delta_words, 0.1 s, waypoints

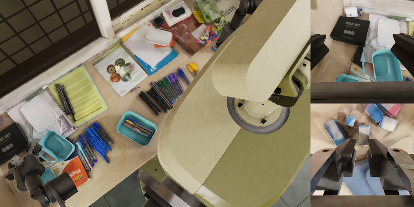R 358 1260 708, -1 100 1, 96 0 29, 16. L -513 1034 124, -57 69 44, 62 2 78, 78. Base. Camera 1287, 0 95 30, 100 0 0

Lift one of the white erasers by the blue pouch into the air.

R right 3 down 5 away 1 ccw 1 open 3 L up 1 tipaway 0
